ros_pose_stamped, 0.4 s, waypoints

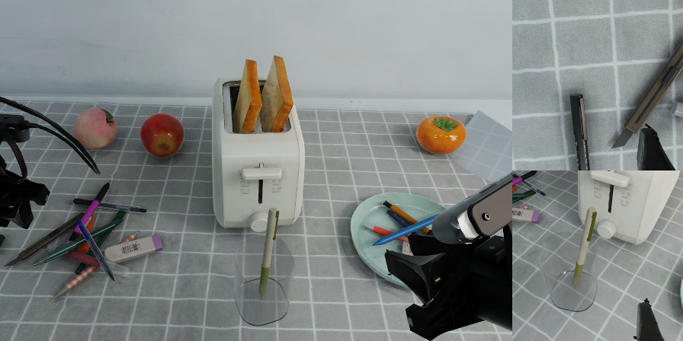R 261 -130 195, 71 44 -55, 53 -84 2, 27. L 410 341 78, 22 -4 -97, -11 -99 1, 22. Camera 16 29 525, 74 -3 -67, -1 -100 3
right_pose: {position: {x: 0.2608, y: -0.1301, z: 0.1955}, orientation: {x: -0.843, y: -0.249, z: -0.460, w: 0.124}}
right_gripper: {position: 0.0271}
left_pose: {position: {x: 0.4099, y: 0.3406, z: 0.0780}, orientation: {x: 0.992, y: -0.054, z: 0.113, w: 0.011}}
left_gripper: {position: 0.0225}

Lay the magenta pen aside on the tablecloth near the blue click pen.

right_pose: {position: {x: 0.2608, y: -0.1300, z: 0.1955}, orientation: {x: -0.843, y: -0.249, z: -0.460, w: 0.124}}
right_gripper: {position: 0.0281}
left_pose: {position: {x: 0.4791, y: 0.2507, z: 0.0926}, orientation: {x: 0.991, y: -0.105, z: 0.082, w: 0.009}}
left_gripper: {position: 0.0226}
